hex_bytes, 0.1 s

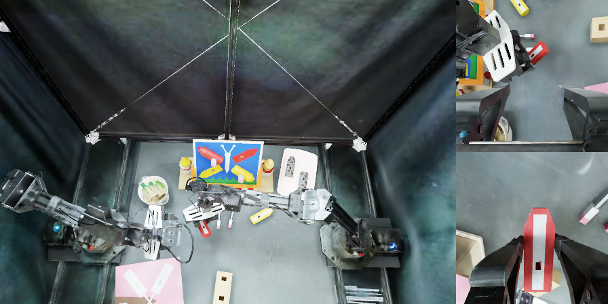R -66 1147 257, -20 96 -19, 90 26 36, 32. L -141 1001 208, 54 81 22, -5 29 -96, 53. Camera 1244, 2 90 43, 100 -3 0

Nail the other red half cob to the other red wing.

7C48227BF81776F98CFFF7F37CD8378927D497239C
